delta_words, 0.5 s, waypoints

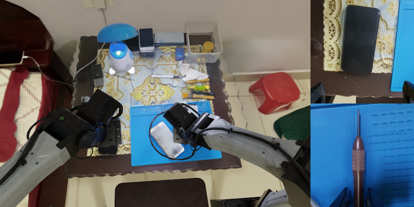R 111 717 203, 0 96 28, 100 0 -1, 20. L -161 600 163, -3 97 24, 99 1 12, 81. Camera 731, 0 91 41, 100 0 0

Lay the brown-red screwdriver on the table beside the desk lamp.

R right 1 down 2 tipaway 0 close 19 L right 0 open 1
